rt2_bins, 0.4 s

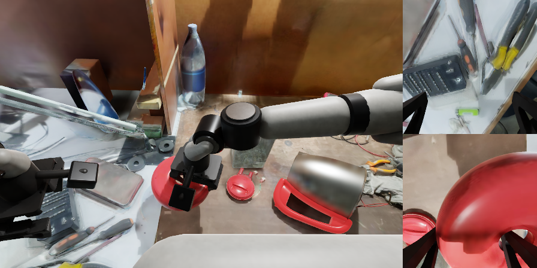R 325 70 109, 0 0 -100, 29 96 0, 65. L 226 349 181, -1 5 -100, -97 -26 0, 89. Base. Camera 66 61 557, 70 0 -72, 0 -100 0

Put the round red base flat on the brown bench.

0 131 114 142 125 128 119 189 128 128 128 128 128 128 0 128 128 128
